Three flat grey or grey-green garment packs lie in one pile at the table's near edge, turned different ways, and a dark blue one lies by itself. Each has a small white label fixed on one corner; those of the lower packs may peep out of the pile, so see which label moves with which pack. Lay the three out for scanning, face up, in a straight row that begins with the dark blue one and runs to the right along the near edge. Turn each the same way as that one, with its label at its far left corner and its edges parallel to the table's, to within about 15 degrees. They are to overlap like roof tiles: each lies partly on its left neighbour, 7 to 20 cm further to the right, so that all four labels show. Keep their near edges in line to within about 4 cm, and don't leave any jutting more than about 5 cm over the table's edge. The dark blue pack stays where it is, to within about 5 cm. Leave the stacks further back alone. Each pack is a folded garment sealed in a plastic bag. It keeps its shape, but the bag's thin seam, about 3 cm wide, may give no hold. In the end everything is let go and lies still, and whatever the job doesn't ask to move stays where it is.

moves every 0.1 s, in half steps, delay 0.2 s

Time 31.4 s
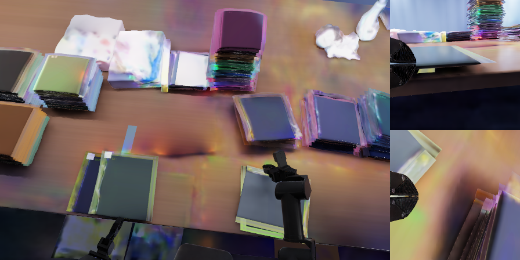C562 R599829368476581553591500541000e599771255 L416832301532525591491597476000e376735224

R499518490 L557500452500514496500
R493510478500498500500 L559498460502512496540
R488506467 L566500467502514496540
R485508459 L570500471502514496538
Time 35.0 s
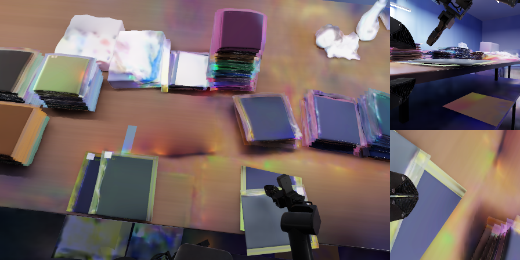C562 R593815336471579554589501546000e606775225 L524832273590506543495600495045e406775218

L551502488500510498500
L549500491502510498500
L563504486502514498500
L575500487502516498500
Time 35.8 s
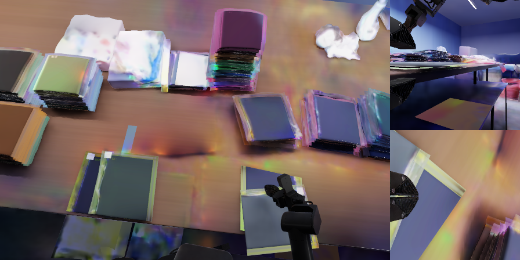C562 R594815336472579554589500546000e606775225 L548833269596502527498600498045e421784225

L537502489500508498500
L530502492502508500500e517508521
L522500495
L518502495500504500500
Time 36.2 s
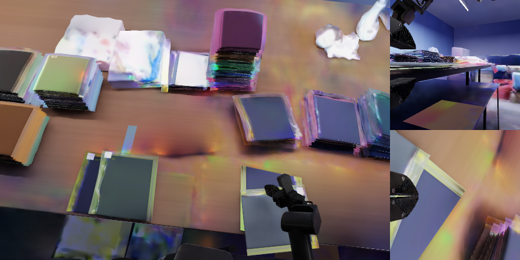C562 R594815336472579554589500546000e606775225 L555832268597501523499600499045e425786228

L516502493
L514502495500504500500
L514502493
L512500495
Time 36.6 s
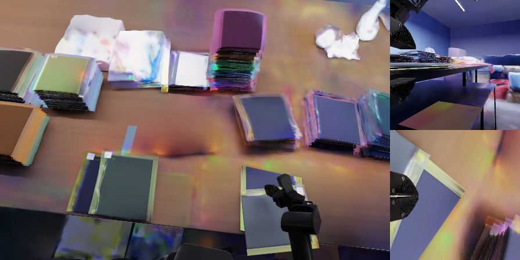C562 R594815336471579554589500546000e606775225 L559832267598501520499600500045e428787230

L514500493500502500500
L510502493
L506502496
L502502496
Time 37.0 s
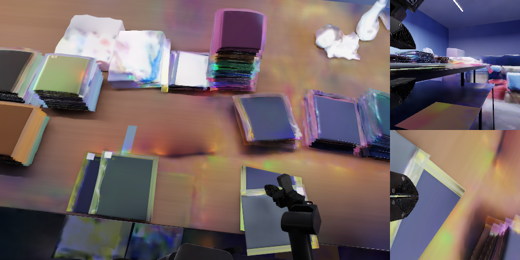C562 R594815336471579554589500546000e606775225 L561832267598500519500600500045e429787231

L500500496
L500500496
L500502496
L500500496
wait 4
R484512503500498500500 L492502499
R468524506498496498500 L486500497
R453540509498494498500 L484500497
R445544512498492498500 L486498497
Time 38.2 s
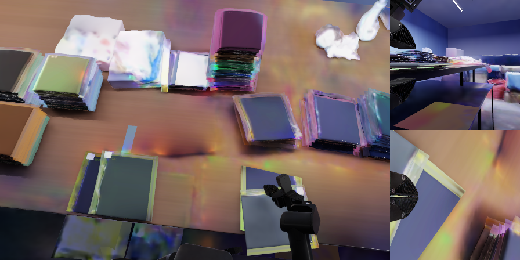C562 R592816336471580553588500547000e605775225 L560833266598501519499600500045e429787231

R442546508496494500500 L486500499
R447546510496494500500 L492500501
R447548510498494500500
R464534506
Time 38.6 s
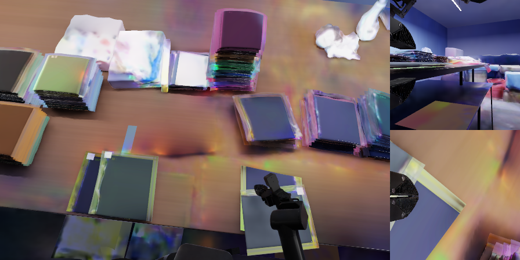C562 R582825338470581551586500551000e601778228 L558833265598501518499600500045e427787230

R482526495
R497524490
R502520466502500502500
R508512447506502504500
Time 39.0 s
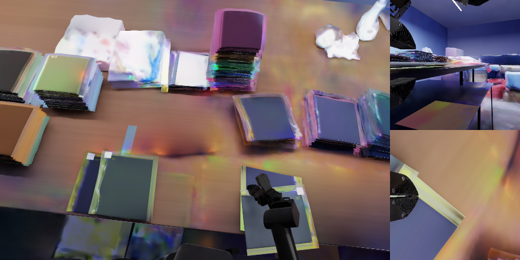C562 R575831339469581550584500554000e598779228 L557833265598501519499600500045e427787230

R509490455504504504500
R506472472
R514454493
R522450504
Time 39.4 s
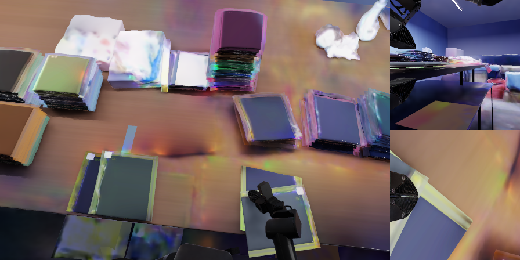C562 R576830332468579552585500553000e598780219 L557833266598501519499600500045e427787230

R527454512
R521462511
R515474507
R512480505
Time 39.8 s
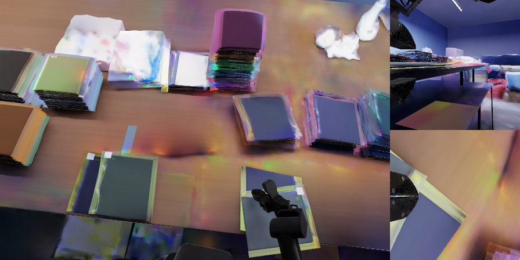C562 R580821332468579552585500553000e601778221 L557833266598501519499600500045e427787230

R512482503
R512482503
R510484503
R508486503
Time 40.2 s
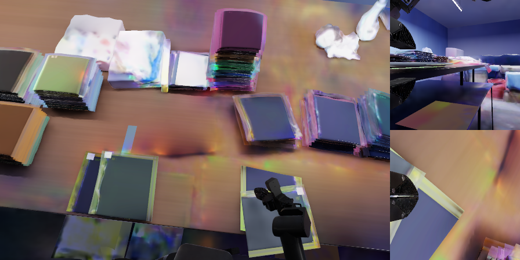C562 R582818333468579552585500553000e603777222 L557833266598501519499600500045e427787230

R508488503
R508488503
R508488501
R506492502
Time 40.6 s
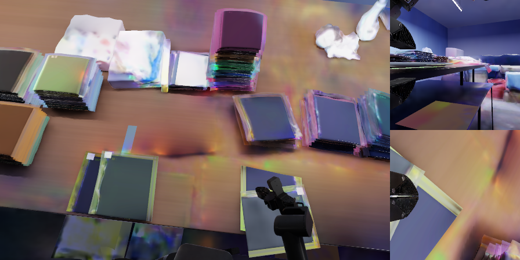C562 R583816333468579552585500553000e604776223 L557833266598501519499600500045e427787230

R504496502
hold
hold
R516498503500502502500 L516500505
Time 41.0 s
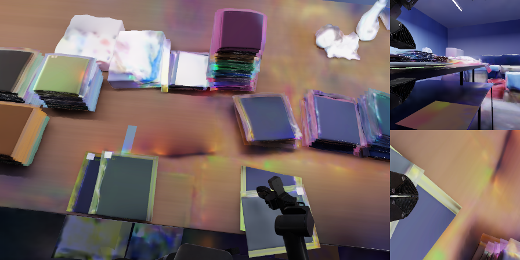C562 R583815334468579553585500553000e605776223 L557833266598501519499600500045e428787230

R530498504500504502500 L531500510500498500500
R557498506500510500500 L547500515502496500500
R569498505498512498500 L553502514
R562500504498510498500 L547500511500498500500
R561498508500510500500 L539502509
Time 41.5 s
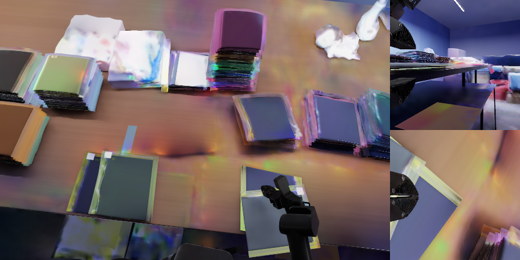C562 R593814335470579554588500548000e606775223 L566832268598500521500600500045e433788231

R569496509498510500500 L539504507
R577496509498512498500 L541502509
R577494509500512498500 L531502508500500500488e524502524
R575496507498512500500 L522502504500500500488e516500525
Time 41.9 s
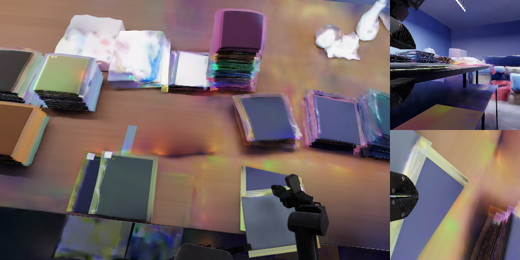C562 R604814336473579555590500543000e609773224 L573832270598500521500600500045e440789232

R577496509498512500500 L520502501502502502491
R575494511500512500500 L514500501502502502464
R575496509500512500500 L504502502500500500466
R575496509498512498500 L500504500500500500477
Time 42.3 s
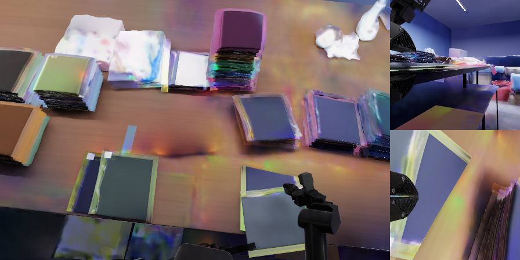C562 R619813337478580556593500536000e612770226 L577832271598500522500600500029e444790235

R575494509498512498500 L502500500500500500493
R575494509498512500500 L504498500500500500493
R575496507498512500500 L502498500500500500493e497500516
R569496507500512500500 L498486500e485498515
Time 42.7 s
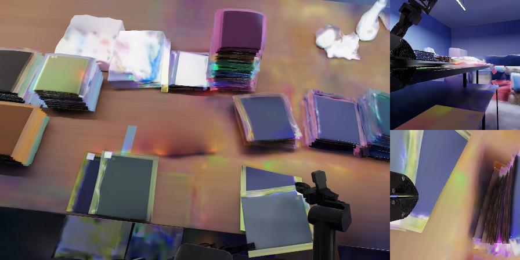C562 R634812339483581557596500528000e615767230 L577833271598500522500600500008e444790236

R557496508500510500500 L494478498
R544498505498508500500 L494474500
R536496504 L496476500
R524500502500502500500 L496484500
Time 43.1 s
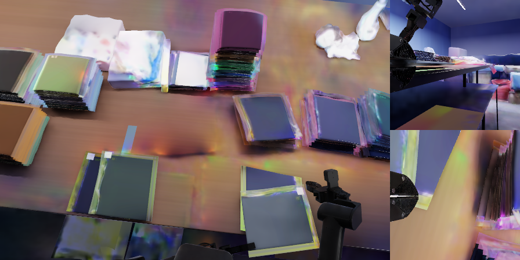C562 R647811341488581557598501520000e617763233 L577830271598501521499600500008e441789237

R518500503500504498500 L496482500
R512502501 L496482502
R510500501 L496482502e485498513
R510502501 L496484502e487498515
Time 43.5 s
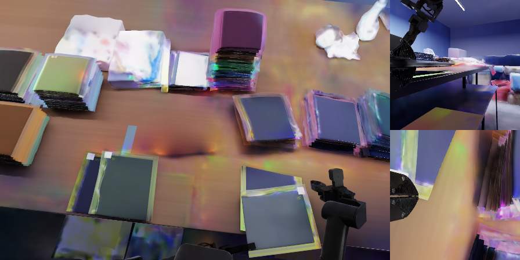C562 R651811341489581557598500518000e618762235 L576827271598501521499600500008e439789237

R508502501 L498484498
R508502499498502500500 L498484500
R508502499 L496484502
R506500502 L496488502
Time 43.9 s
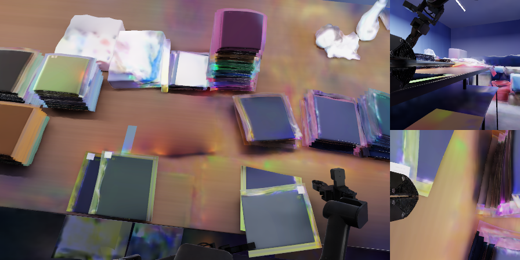C562 R653811341490581557598500518000e619761236 L575824271598501521499600500008e437789238

L498492500
hold
hold
hold
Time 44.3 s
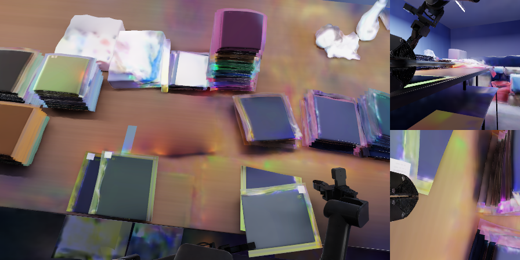C562 R654811342490582557599500517000e619761236 L575823271598500521499600500008e436789238

hold
hold
hold
hold
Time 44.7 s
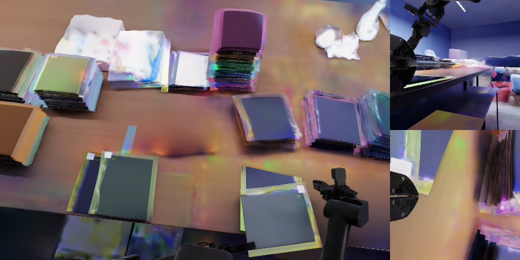C562 R654811342490582557599500517000e619761236 L575823271598500522500600500008e436789238

hold
L480500505500494500493
L461500509500490500493
L443502510500486500493
L433500513500482500493
L429500513500480500493
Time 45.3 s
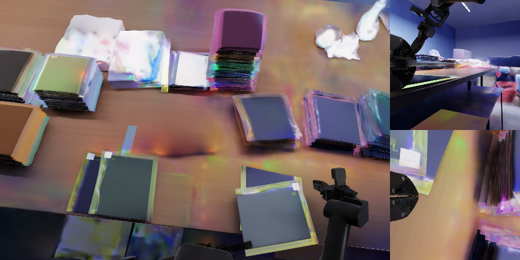C562 R654811342490582557599500517000e619761236 L568823273596500528500600500008e431788235

L454500505500488500493
L454500505500488500493
L439498512500484498493
L427502513500480500493
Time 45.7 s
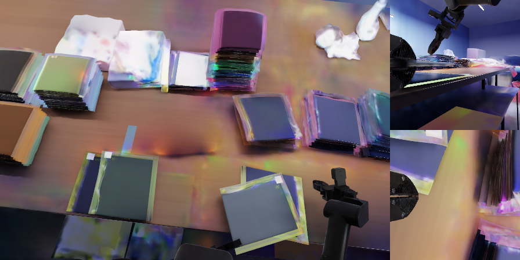C562 R654811342490582557599500517000e619761236 L557822275592500538500600500008e423785229

L450502507500486500493
L452500505500488500493
L437498512500484500493
L425502515500480500493
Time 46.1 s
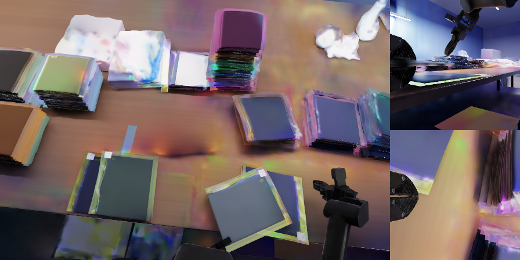C562 R654811342490582557599500517000e619761236 L546823277588500547500600500008e417783224

L450502507500486500493
L450502505498486502493
L436500508500480500493
L426502509500476500493
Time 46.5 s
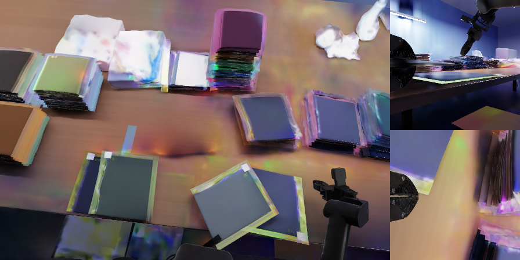C562 R654811342490582557599500517000e619761236 L534823280582500557499600500008e412779220

L428504505500474502493
L426504507500472502493
L434504505500474502493
L434504505500474502493
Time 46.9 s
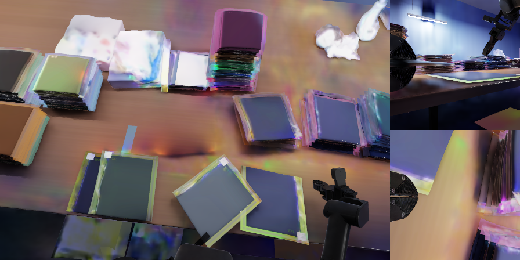C562 R654811342490582557599500517000e619761236 L517823282569500573499600500008e409775212

L430504505500472502493
L436504504500474502493
L436502504502474502493
L430502507502472502493
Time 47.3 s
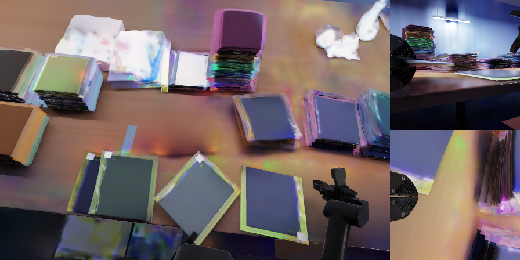C562 R654811342490582557599500517000e619761236 L505823284555501583497600501008e409773206

L434504505500474502493
L434504503500474504493
L430502505500472504493
L434502507500474502493
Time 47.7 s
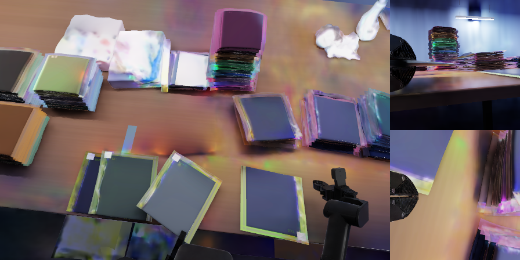C562 R654811342490582557599500517000e619761236 L491824285538501592496600501008e410771200

L434502507502474502493
L428502507502472502493
L434504505502474502493
L438512504500476502493
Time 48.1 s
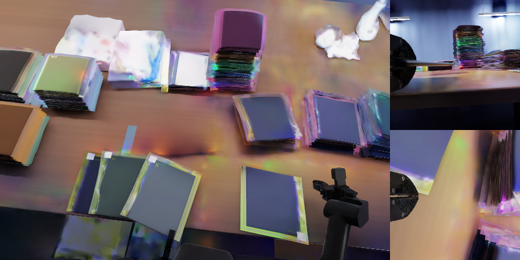C562 R654811342490582557599500517000e619761236 L475824287517500599494600500008e413769195

L438522504500478502493e514506495
L454534503500486504493e510510505
L474542504
L486534503
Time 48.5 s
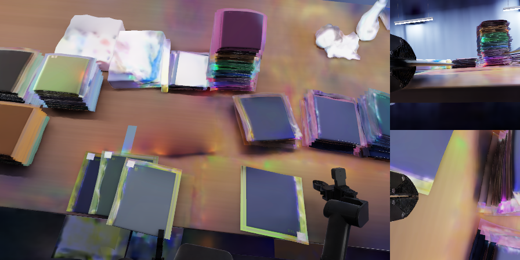C562 R654811342490582557599500517000e619761236 L464828287502501600493600499008e416770193

L490526503
L496514502502500500530
L496506500500500500530
L498502500500500500524
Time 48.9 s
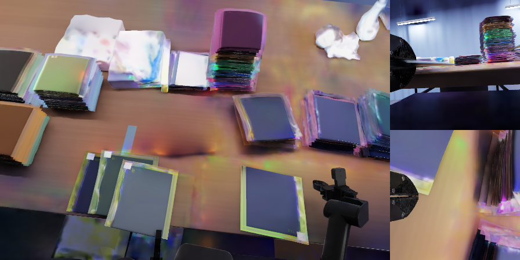C562 R654811342490582557599500517000e619761236 L462833288502500600493600500010e417771194

L498502498500500500509
L498504498
L498504498
hold
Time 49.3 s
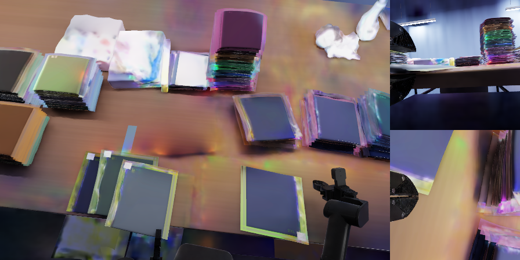C562 R654811342490582557599500517000e619761236 L462833288502499600493600501036e418772195

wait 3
L493502484496506498500
L486502471492512497500
L473502454486520497500
L466500442483526493500
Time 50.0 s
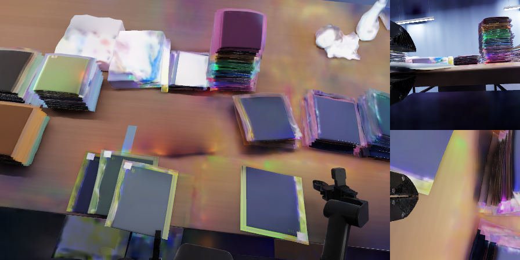C562 R654811342490582557599500517000e619761236 L460834285507502600494600498036e413768195

L475498458490520495500
L470494478488520501464
L457490487484526501464
R496510502 L444490496482530505474
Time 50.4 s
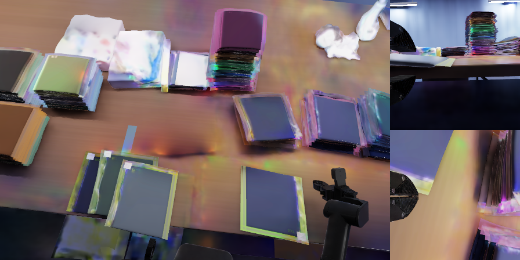C562 R654811342490582557599500517000e619761237 L455834277521511597497599490031e399758197

R490520507 L444488506482530507494
R479542511 L462488525486524505500
R471556518 L479490540492516503500
R473562514 L496492554498508500500
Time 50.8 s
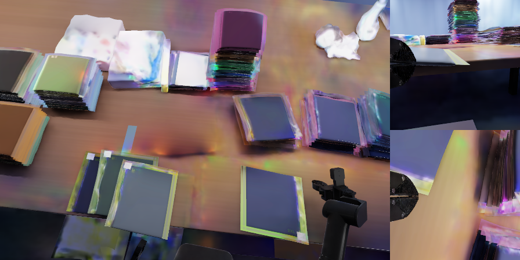C562 R653815343491582557599499517000e617762237 L443833278540525588489597478000e383744210

R479554511 L502496560
R488536507 L505494546
R492526503 L505494538
R498520502 L506498534
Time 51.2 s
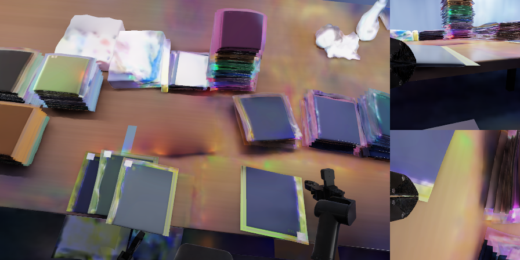C562 R649824345490582557599500517000e614766239 L443832286543526586488596476000e379741217

R498520500 L504496536
R498518500 L502496530
R498514500 L502496524
R496508500 L501498514
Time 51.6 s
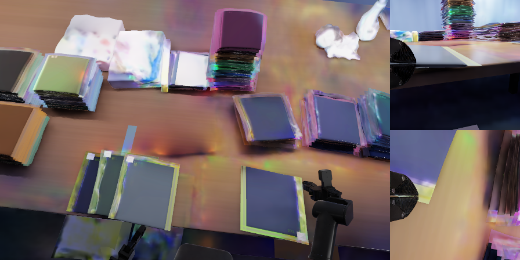C562 R649828345490582557599500517000e613767239 L444832292543526586488597477000e379742219

R498506500 L501498512
R498508500 L501498514
R498508500 L501498516
R498508500 L501498516
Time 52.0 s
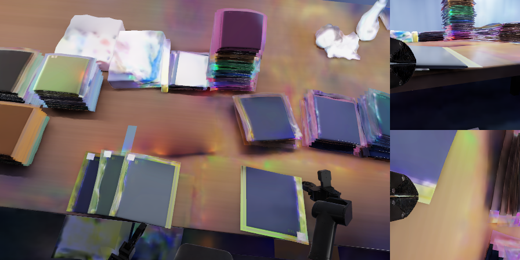C562 R649829345490582557599500517000e612767240 L444832295543526586488597477000e379742220

R498508500 L501498516
R498506500 L501500512
R498504500 L501500508
hold
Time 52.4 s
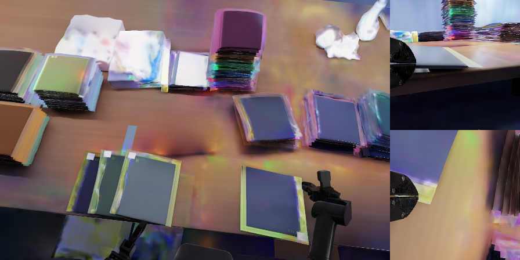C562 R649831345490582557599500517000e612767240 L444832297543526586488597477000e380743220

hold
hold
R498508502 L504498498
R500514502 L508498493500502500500
R492522505 L515498485500506498500
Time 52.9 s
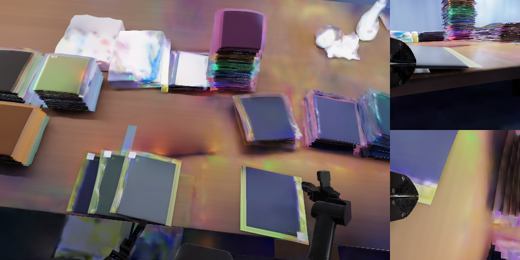C562 R649831346490582557599500517000e612767240 L444832298543526586488597477000e380743220

R486524507 L522498476500510498500
R463516521 L530498470502514498500
R446506532 L534498466502514496500
R433504543 L538498463502516496500
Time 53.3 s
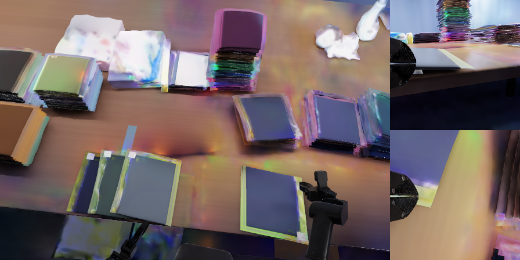C562 R647835348491582557599499516000e609769242 L449831294549524584488597479000e380743220

R435504547 L542498465502518496500
R454506529 L527500478502510498500
R452506527500494502500 L527500482502510498500
R446506532500490502500 L539500477502516496500
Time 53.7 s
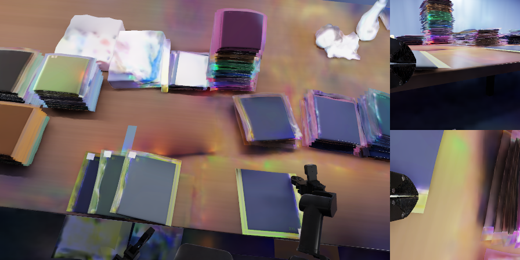C562 R636835355491581557599499517000e606770246 L455831289557522579488597481000e380743220

R454506525498492502500 L529500484502512498500
R453506521498492502500 L529502488502512498540
R442506526498488502500 L541504485502516496540
R449506520498490502500 L527502490502510498538
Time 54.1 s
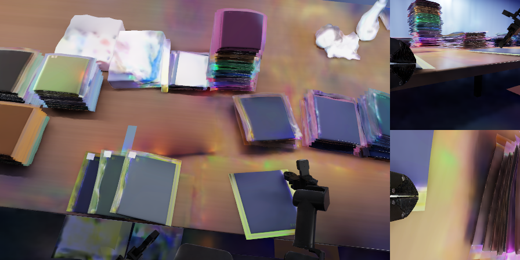C562 R628835361488581557598499522000e603770250 L462831285565520574489598484004e381745220

R449506516498490500500 L530502492502510498519
R439506518498488500500 L541504487502516496508
R447506514500490502500 L530502492502512496500
R445506510500490502500 L528502492502512498500
